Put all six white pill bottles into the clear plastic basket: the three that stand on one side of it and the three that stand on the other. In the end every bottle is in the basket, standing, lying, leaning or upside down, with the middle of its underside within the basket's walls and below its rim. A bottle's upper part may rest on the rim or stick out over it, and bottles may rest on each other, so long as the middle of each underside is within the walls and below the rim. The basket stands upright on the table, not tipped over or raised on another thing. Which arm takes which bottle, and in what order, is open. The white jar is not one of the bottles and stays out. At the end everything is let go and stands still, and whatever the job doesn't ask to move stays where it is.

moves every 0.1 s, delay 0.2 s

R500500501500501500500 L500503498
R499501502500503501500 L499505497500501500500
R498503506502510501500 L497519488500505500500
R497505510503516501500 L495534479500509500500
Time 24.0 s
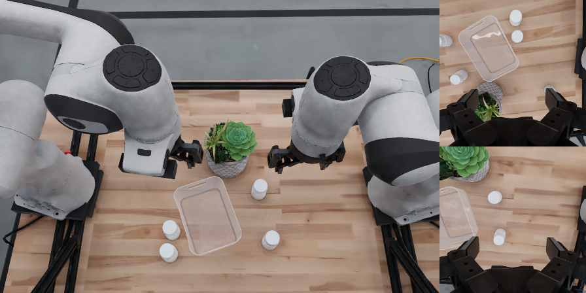C565 R540685321503600500600497508085e655597332 L470678322501600502401500514085e352594335

R495509519506527501475 L491559465499515501475
R494513525508536500475 L487578454499519501475
R493518531510544499478 L483594446499523502478
R492521535512549497488 L481602442499525502487
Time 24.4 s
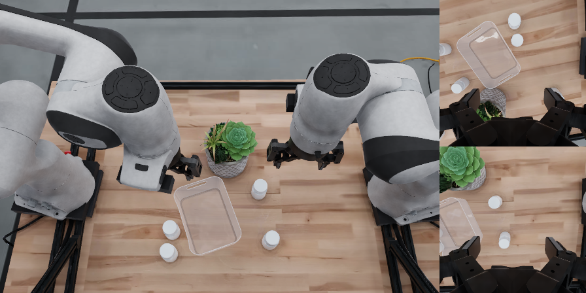C565 R539685323502600501600498491077e655597330 L470686316502600502403501523077e355593336

R491523536512552495500 L481602442499525503500
R489522536511553493500 L482600444498524503500
R487519535509551492500 L486586453499521503500
R486517533508549491500 L489574460499517504500
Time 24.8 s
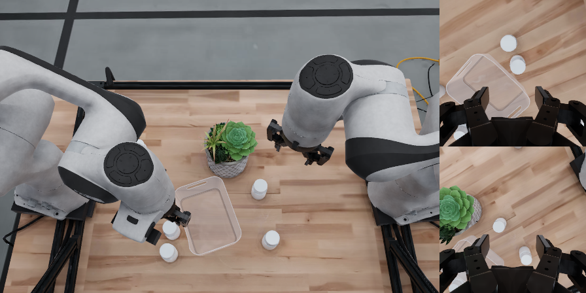C565 R538690332506599508584499445060e650595323 L465712300503600502411502546059e369588335

R488515528506541491500 L493552473499512503500
R491512523505534490500 L497535482499508503500
R494508515504523492500 L502519490499504502500
R496505510503515493500 L503509494
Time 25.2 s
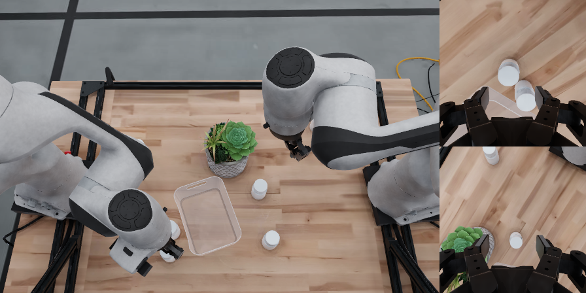C565 R535694341515598509550500413060e638591320 L461732289501600501420500559059e390586327

R498502505503508495500 L503505496
R500500504502504496500 L502503497
R501500503502502496500 L501504498
R502500503502501497500 L501504498
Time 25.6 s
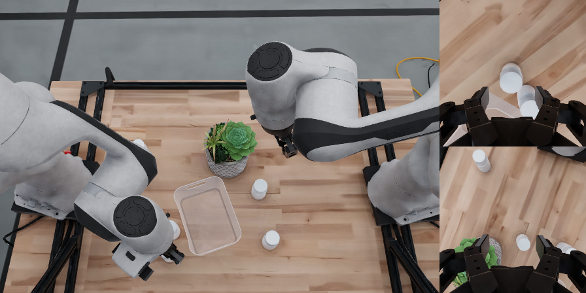C565 R533696343520598507536499407060e631590321 L462735287500600501421500561059e395586325

R501500503502501497500 L500504498
R501501502 L500504498
L500502499
hold
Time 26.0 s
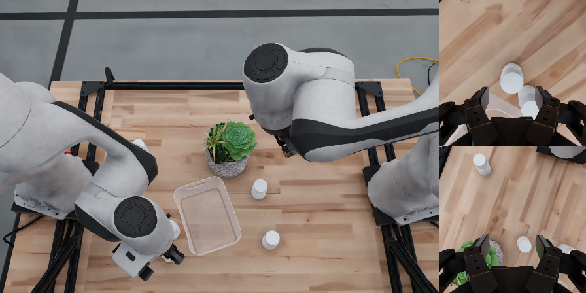C565 R533696344523597508534500406060e630590321 L462735287500600500421500562059e396586325

hold
hold
hold
hold
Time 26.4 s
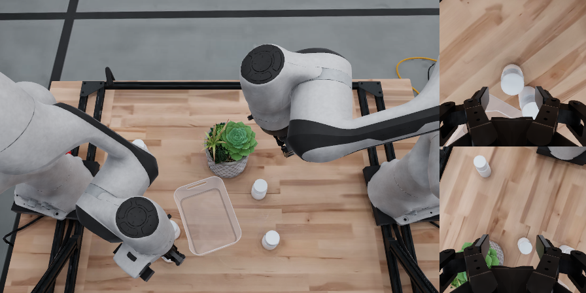C565 R533696344524597509534500406060e628590321 L462736287500600500421500562059e397587324

hold
R502501502 L501508500
R504503504 L502516500
R514513513499501502500 L501530500
R524523523499501504500 L501541501
R540539539498502506500 L501539501
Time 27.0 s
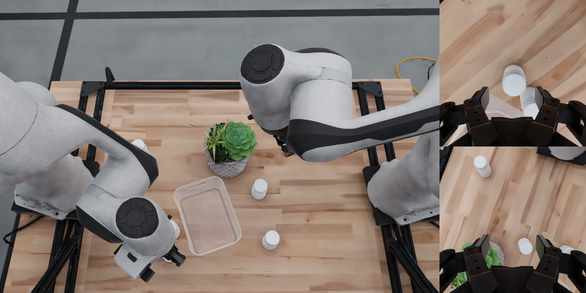C565 R534696344524597509534500406060e629590321 L462737286500600499421501562059e399587323

R553551551497502509500 L501532501
R565561560497503511500 L502520500501500501460
R571565563497503513500 L503510501501499500460
R572565560497503514500 L504504502501499499460
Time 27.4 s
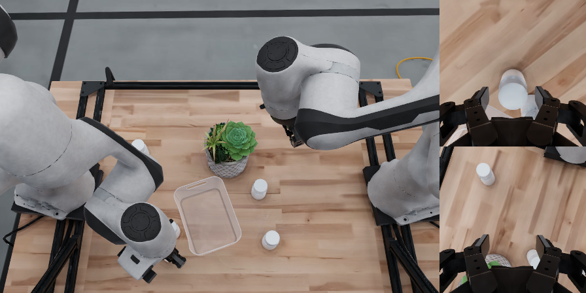C565 R543706356522597506530499405060e630590322 L462746286500600499422500562058e410590319

R569563556497502514500 L503501503501499499460
R556553545498501512500 L502501503501499499462
R545545537499501510500 L501501504501499499464
R527532523499500507500 L499498505501499499465
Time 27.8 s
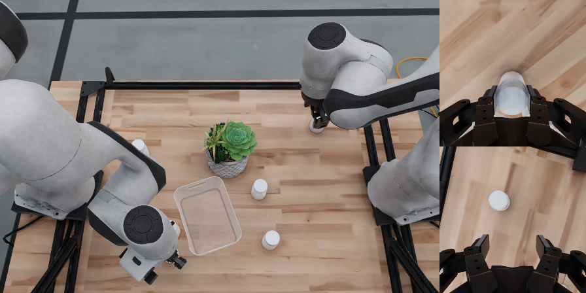C565 R563725376513599502525499403060e632590323 L462748286499600499422500562035e413591319

R515522514500499505500 L495494505500500500465
R505513506500498504500 L495478505
R500508501500498503500 L496461505
R499505500500498503500 L503437511
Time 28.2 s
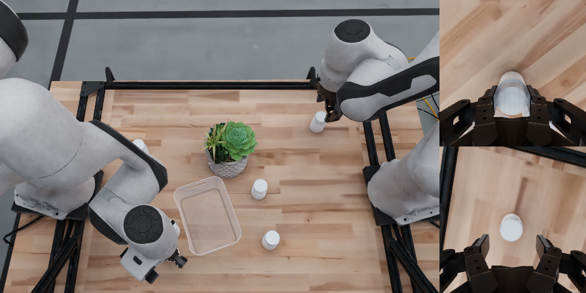C565 R573734385508600501523499403060e628589327 L462748286500600500421500562035e411590319

R499503500501498503500 L511418516
R499503500501498503500 L528413529501502499490
R499503500501498503500 L543416539500503499490
R500503499 L555441550500503500490
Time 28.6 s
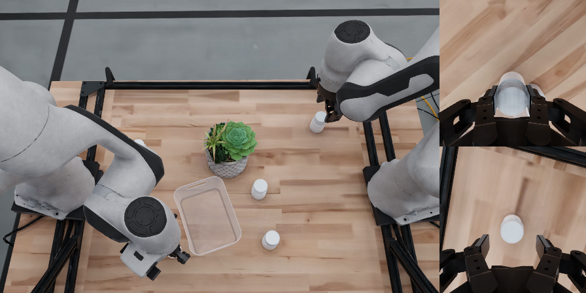C565 R573734385507600501523499403060e627589328 L466735288500600500421500561035e400587324

R501503498 L561466556500504502490
R501502497 L556497551501504503490
R500501498 L548519543502504504490
L532526526502504505490
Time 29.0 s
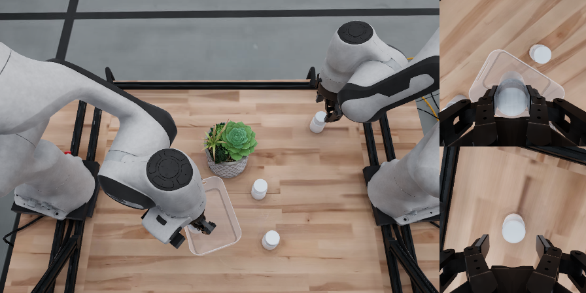C565 R573735385505600501525500403060e627589329 L483716302504600499422504562035e389586330

L522525513501504504490
R499499500 L513516503501504503490
R499499499 L508508499500503501490
L505501499
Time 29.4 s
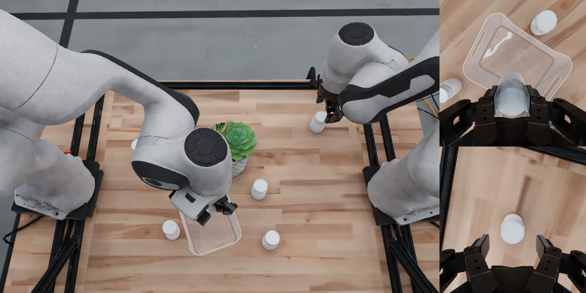C565 R573735385505600501525500403060e627589329 L492721312501600500422501563035e400587329

L503498499
L501498500
L500498500
hold
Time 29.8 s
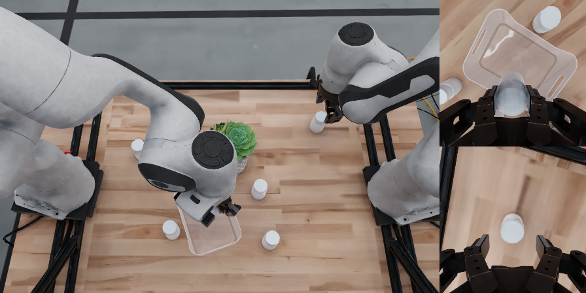C565 R573735385505600501525500403060e627589329 L494723312500600500423500564035e404587329

hold
hold
hold
hold
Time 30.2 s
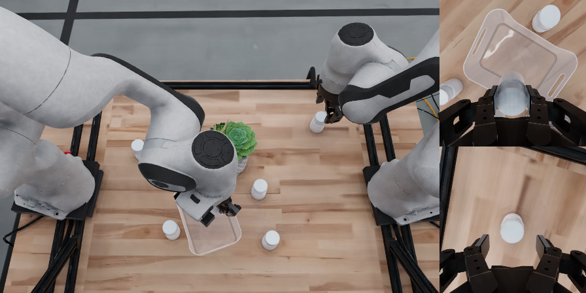C565 R573735385505600501525500403060e627589329 L494723312500600500424500565035e404587329

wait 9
R500508501 L499505500
R500516503 L499509500
R500529503 L499526500
R500542504 L499543499
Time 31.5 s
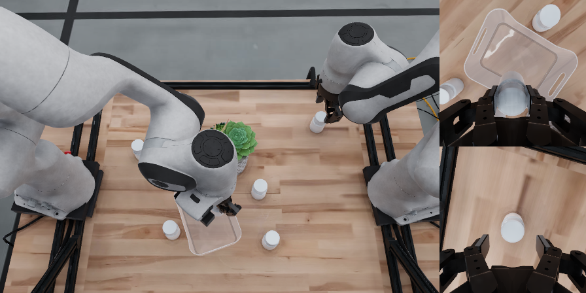C565 R572735385505600502525500403060e627589329 L494723312500600500424500565035e404587329

R501541504 L500557499
R501536504 L501565499
R501525505499500499460 L502559499
R499515507500500499460 L504550498
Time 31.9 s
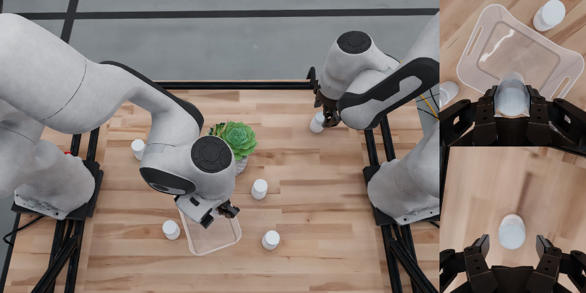C565 R573743384504600501524500403060e620589335 L493731312500600500424500565035e410589328

R497509508500500500460 L505534498
R497506508501500500460 L507522497
R497505507501500500463 L508512497
R498505506501500500465 L508507497
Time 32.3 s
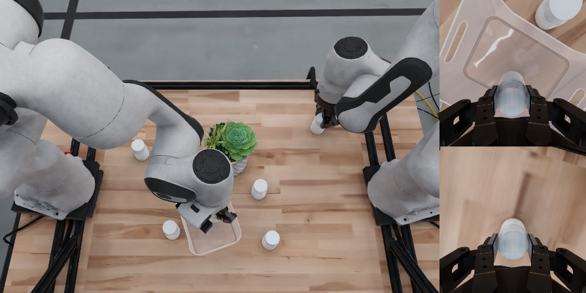C565 R574746384505600500524499403036e614590340 L492744313499600500424499565035e421593326

R498502501500499500465 L507505497500500499514
R499499496500498500465 L506505497500500499512
R490484484500495500490 L505506498500500499512
R481469474500491500490 L504506498500500500506
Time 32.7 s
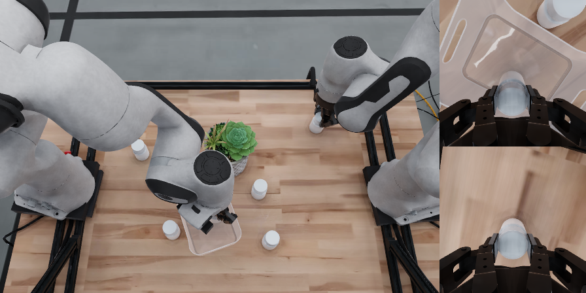C565 R573746385505600501524500403035e614590339 L493745313499600500424499565038e423594325

R464447457500486500490 L500501499
R452428445500482500490 L497495499
R441423434500480501490 L492480498500503500500
R438425428500478502490 L487467497500505500500
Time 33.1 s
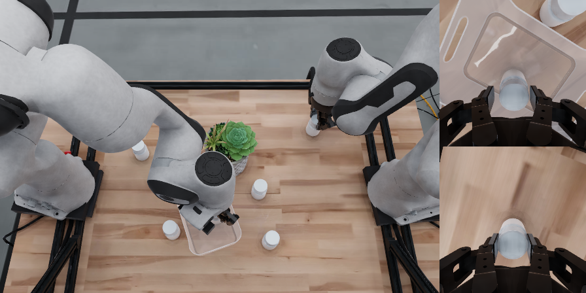C565 R567741379507600501534499406035e619589335 L493746312500600500424500565046e423594325

R439445424500477502490 L470464492500512500514
R442464424499477501490 L451465489500518501514
R444482425498477499490 L430474484501525501510
R444493426498477498490 L416482482501530501500
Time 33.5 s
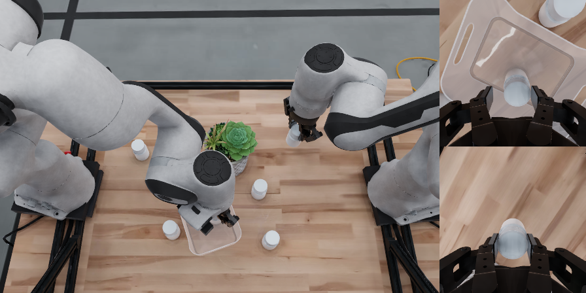C565 R547722359503600505555502416035e634590325 L493741311501600500428501570054e419592325

R441499427498477496490 L417487485501529501500
R438502427498477496490 L424490488501527501500
R435505427498477496490 L445491495500519500500
R433507427497476496490 L462492499500512499500
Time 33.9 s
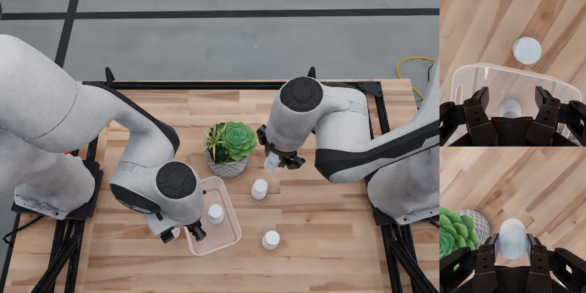C565 R530718338500600506574504432035e627589326 L475738303499600500450499587060e405588326

R435510429497476496490 L477493503499506499500
R436511433498476496490 L486494504499503499500
R445512444498480496490 L489495504
R454511455499483497490 L491496503
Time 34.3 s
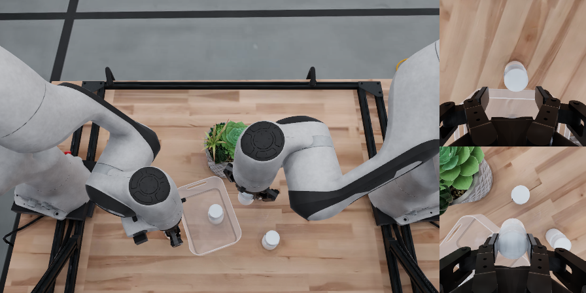C565 R512719316500600506587503451035e609590325 L465737301499600500462499592060e397586327

R469508472500487497490 L491497503
R481503484500491497490 L491497503
R491499493501494497490 L491497503
R497495498501496498490 L494497502
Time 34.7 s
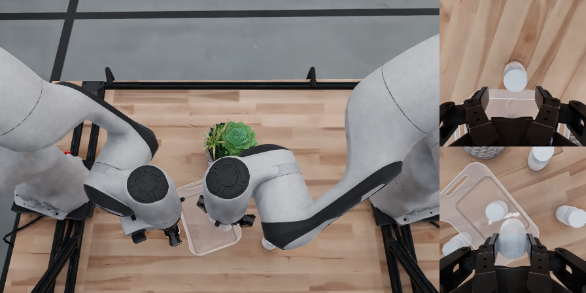C565 R499723302500600504593502464035e594593324 L465736302499600500463500593060e396586328

R500493499501496498490 L496498501
R502493499501497498490
R503493499501497498490
R503494499501497498490
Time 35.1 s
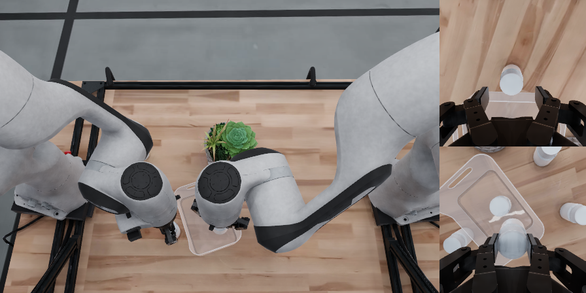C565 R497724301500600504594501466035e591594324 L462735302500600500463500593060e393586329

R503494499
R502495500
R502496501
R502497502
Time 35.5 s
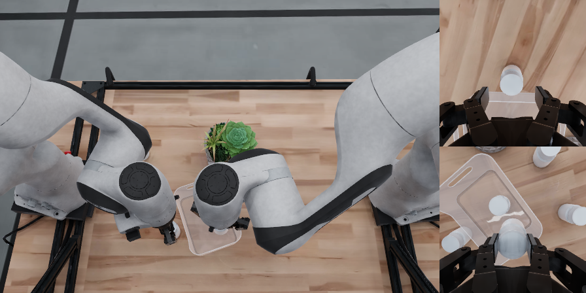C565 R497723300501600505595500468035e591594323 L462735302500600500463500593060e392586329

R502498502
R501498502
R501499502
R502500502
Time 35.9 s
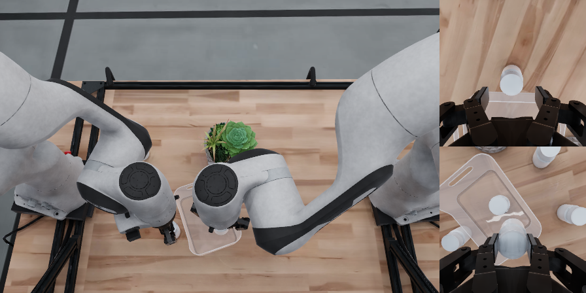C565 R497722300502600505595500469035e591594323 L462735302500600500463500593060e392586329

R502500502 L502501500
R502501501 L502500499
R502501501 L503500499
R502501500 L503499499
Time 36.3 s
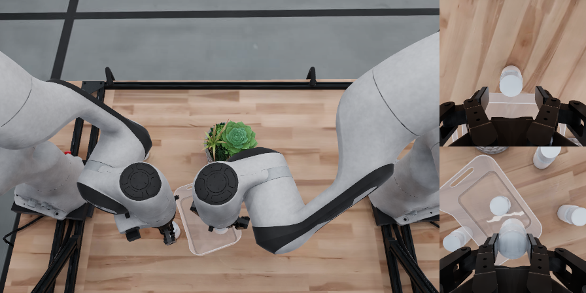C565 R497722301502600505595500469035e592594323 L462736302500600500463500593060e393586329

L502500500
hold
hold
hold
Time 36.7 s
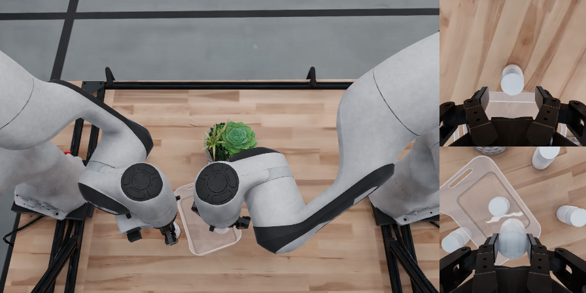C565 R498722301502600505595500469035e592594324 L463736302500600500463500593060e394586328

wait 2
R498505497 L501507500
R496509494 L502516499
R496526493 L503529499
R495542493 L503541498
R495556494 L503538498
R495564494 L503532498
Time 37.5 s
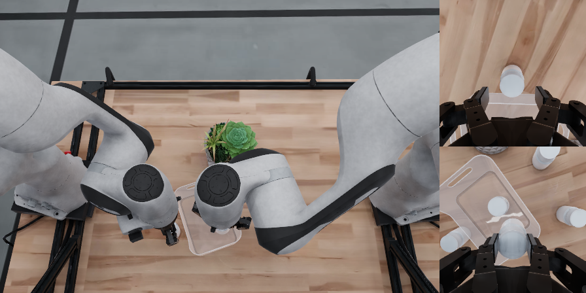C565 R498724300502600505595500470035e591595323 L463739302500600499462501593060e398587327

R494558495 L504520498501501500460
R493549496 L504510498501501499460
R492534497 L504503499500501498460
R490522496 L503500500500500498460
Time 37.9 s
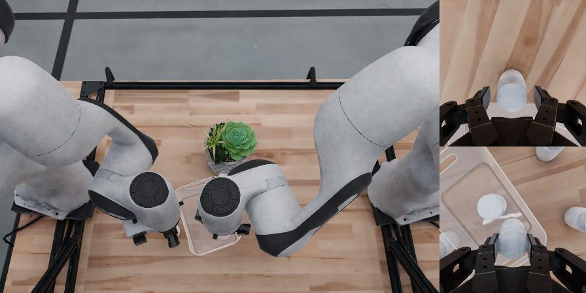C565 R499738300502600505596499471035e582599323 L463748302498600500463500593052e410589323

R490512496 L502499501500500498461
R490507496 L501499501500500498465
R490506497500502501514 L498497502500500499465
R491506497500502501511 L494494504500500499465
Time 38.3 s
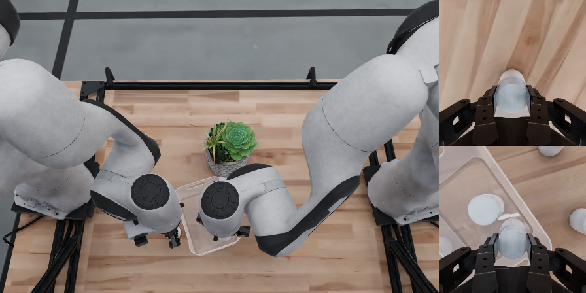C565 R499744300503600505596499471035e578601323 L463748302499600500463500593035e412590323

R492506497500502501511 L493479505
R493506498500502501506 L493463504
R495503498 L494442504
R497499498 L494425503
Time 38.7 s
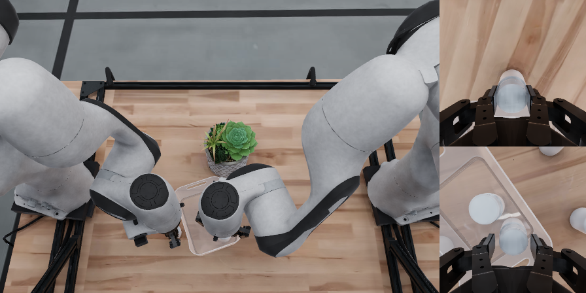C565 R499744300502600504596499470046e578601323 L464747302500600500463500593035e409589324

R500486501 L496422502500499500490
R503472504 L496426501499497500490
R513463515500499500514 L504446502498489500490
R525459526499497500514 L512466504498480501490
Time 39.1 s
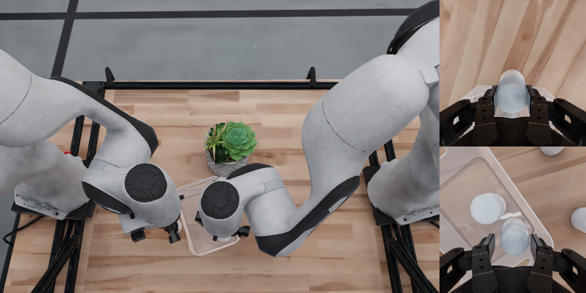C565 R498743300501600505595500470046e579600323 L465731303500600502462499592035e391586329

R541469542498495499511 L523486507498469502490
R554480554497493499500 L532500508499461503490
R563493560496492499500 L534507506499461504490
R565501561496491500500 L534511502499464505490
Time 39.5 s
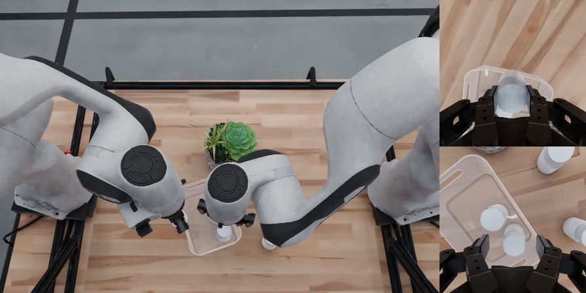C565 R502734307500600504597501474060e588596325 L471720305504600501444502583035e380586332

R556505551496492501500 L526511498499474504490
R547506541497494502500 L518509496499483503490
R532503525497496502500 L510506494499491502490
R520501514497497502500 L505503494499495501490
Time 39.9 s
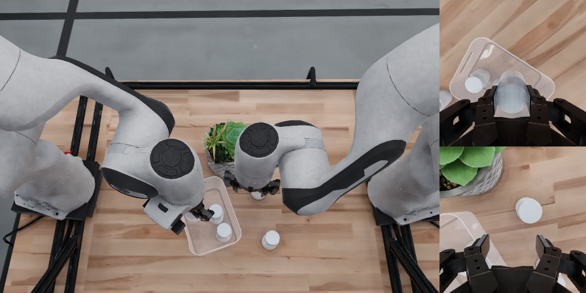C565 R518734325502600502598498482060e600591327 L480721308501600501419500559035e389586329

R510499505498499502500 L502501494
R504498501 L501499494
R502498500 L500499495
R501498500 L500499495
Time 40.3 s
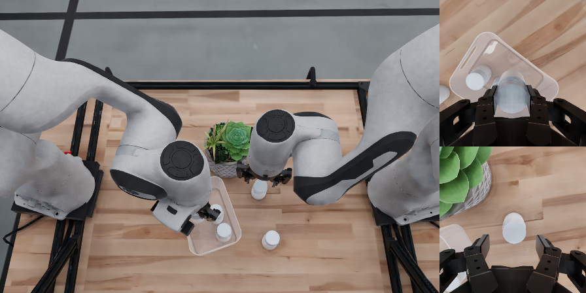C565 R524735330501600501599499486060e604590328 L482723308500600501416500555035e394586329

L500499495
L499499496
L499500498
hold
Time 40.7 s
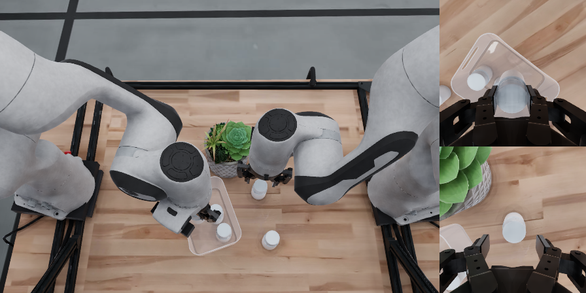C565 R524735330501600501599500485060e605590328 L482723307501600501416500554035e394586328

hold
hold
hold
hold
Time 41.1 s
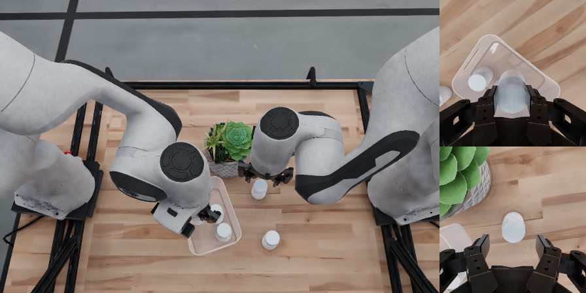C565 R525735330500600500599500485060e606590328 L482723307500600500416500554035e394586328

L501504502
L502509504
L503525505
L504540504
L503553503
L501560503
L500554503
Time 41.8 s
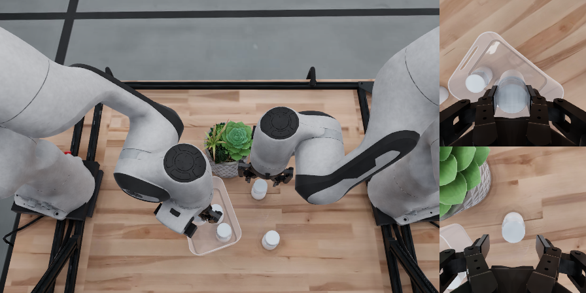C565 R525735330500600500599500485060e606590328 L483728308500600500415500553035e400587328

L500546503
R499509500 L502530502
R498517500 L505517501
R499531500 L506507502
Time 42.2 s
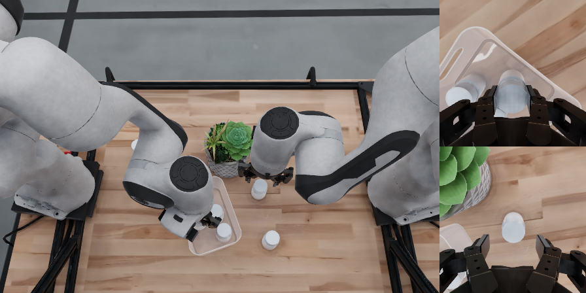C565 R525735330500600500599500485060e605590328 L481743308499600499416499554035e415590326

R499543500 L506502502
R499541501 L504500503501501498514
R498534501 L503499503501501498511
R497522501500500498460 L502500503501501498511
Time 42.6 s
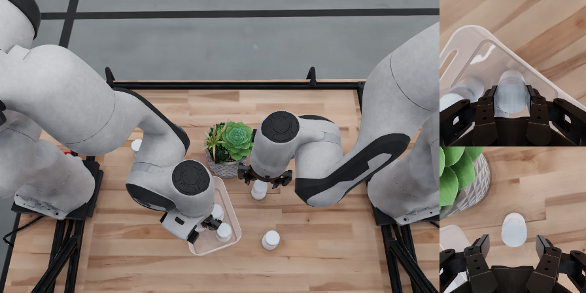C565 R525741330499600500599501485060e601591329 L482746307498600499416499554035e419592325

R495512501501500499460 L501500504501501498505
R494505501501500500460 L499496504
R494503501501500500460 L496494504
R495503501501500500463 L494480506501498499500
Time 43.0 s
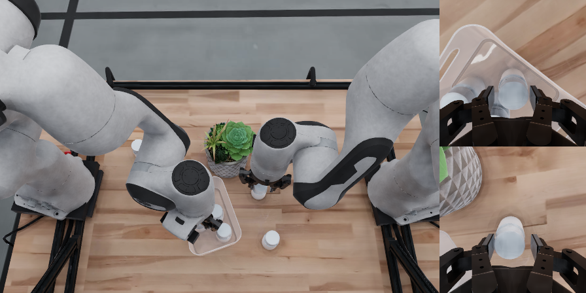C565 R526747330500600499599500485042e593593330 L482746307499600499416500554046e419592326

R496503501501500499465 L493465508502496499500
R499501501501500499465 L486452517503487499500
R503499501501500499465 L479443524504478498500
R502486498500501499490 L469449535506467498514
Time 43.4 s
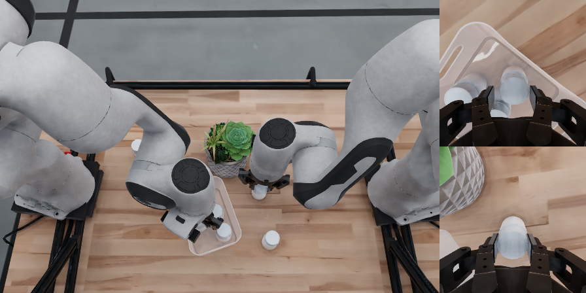C565 R525747330500600499599500486035e593594330 L483743308500600500415500552046e415591326

R500474496 L460460544507458498514
R488452487500504499490 L453475552509452498511
R478434478500506499490 L449486556510448499500
R462422463500510500490 L447492557511446501500
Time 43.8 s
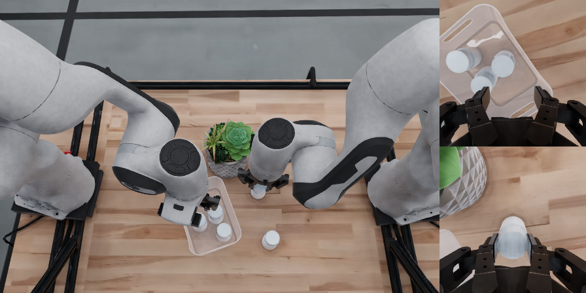C565 R524746330500600500599500486035e594593330 L480732315501600503404500528057e400587328

R452419450499512500490 L447494556511446502500
R445432440498513499490 L449495555511445503500
R441448436498514498490 L450495555511445504500
R442475437497515497490 L451499555511445505500
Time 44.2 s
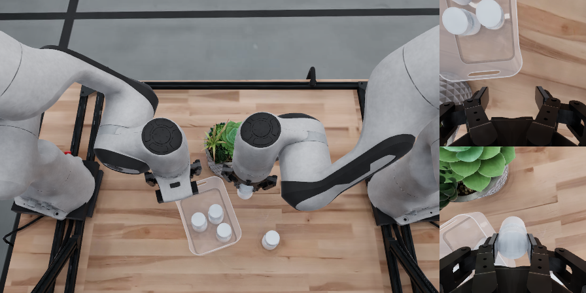C565 R511725323498600502597502477035e604591327 L466729332494599510406498467060e386586327

R443497440497515497490 L451503555510446506500
R451518450498512496490 L453509552509448507500
R459530460499509495490 L454513549508450508500
R472528472500506495490 L461515540506458508500
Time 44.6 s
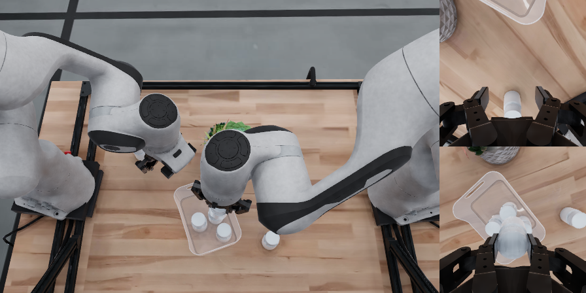C565 R495714306496600500593504463035e598592325 L453730347483598511438498422060e382586325

R482520481500504496490 L467516532504465507500
R490509488500502497490 L476513520502476506500
R495500491 L484509513501485505500
R499496493 L492505507501492503500
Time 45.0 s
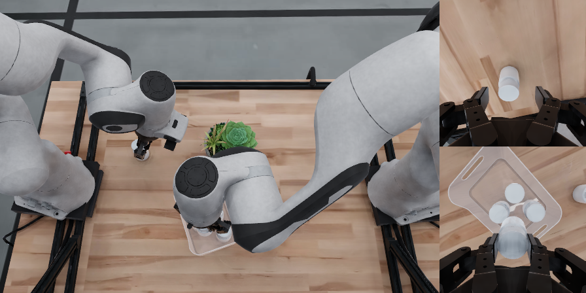C565 R486723299499600500590501457035e585597324 L443734359473596506476499403060e386586325

R501495493 L497502505502496502500
R503495494 L499500504
R504496494 L499500503
R504496494 L498500503
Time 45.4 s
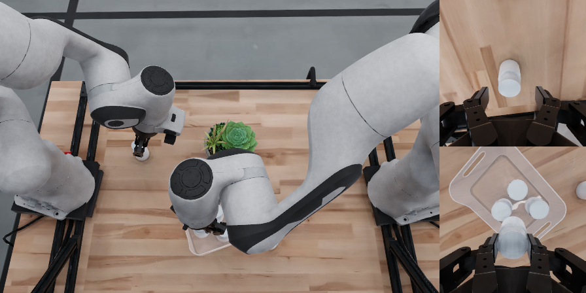C565 R485723298499600499590501457035e583598324 L440736360471596503486499401060e389586327

R503497495 L498500503
R502498498 L498500502
R501498500 L499500502
hold
